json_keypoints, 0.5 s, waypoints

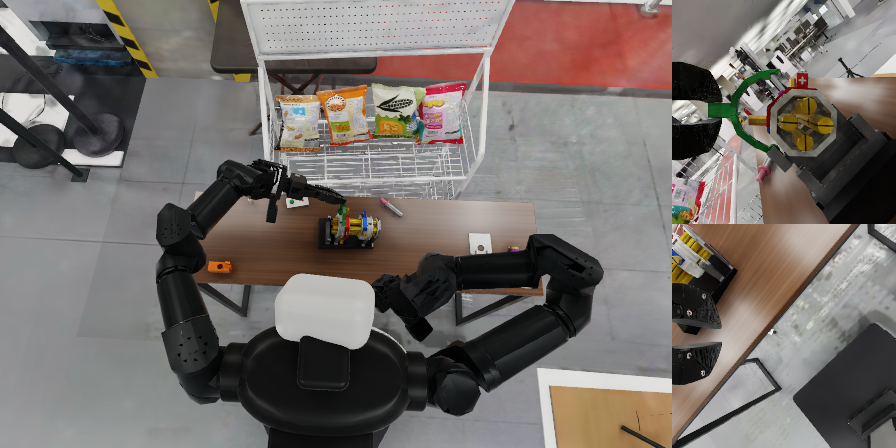R 231 -98 189, 24 24 -94, -72 70 0, 14. L 507 -7 187, -8 -95 -31, 71 17 -69, 16. Camera 4 -26 1327, 35 2 -94, 5 -100 -1
{"right": {"points": [203.0, -126.9, 301.9, 243.4, -109.9, 188.9, 219.1, -86.2, 188.8]}, "left": {"points": [516.9, 106.5, 224.0, 519.9, -4.2, 174.5, 494.7, -10.1, 199.0]}}

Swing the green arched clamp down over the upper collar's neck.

{"right": {"points": [203.0, -126.9, 301.9, 243.5, -110.1, 188.9, 218.9, -86.0, 188.8]}, "left": {"points": [502.1, 106.0, 227.4, 503.4, -5.5, 182.0, 487.3, -8.5, 193.4]}}
